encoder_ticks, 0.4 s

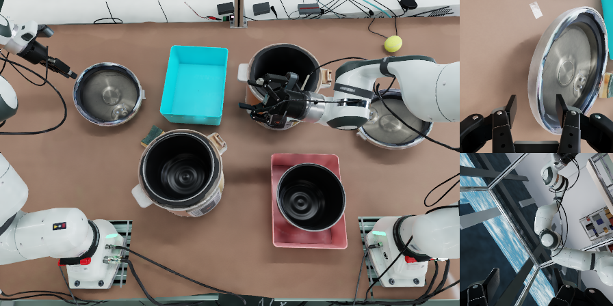R joints 8 12 27 -140 129 91 -38, 360 -2 391, 3 93 37, -53 33 -78, 69. L joints 11 34 14 -93 -31 107 63, 606 658 148, -9 -45 -89, -42 -79 44, 53. Camera -35 32 1047, 33 1 -94, -1 -100 -2
2142,2179,2361,455,3514,3079,1616,69,2171,2430,2203,991,1692,3260,2766,53

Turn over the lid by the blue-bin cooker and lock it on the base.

2143,2179,2360,455,3514,3079,1612,69,2166,2447,2178,949,1683,3327,2772,53
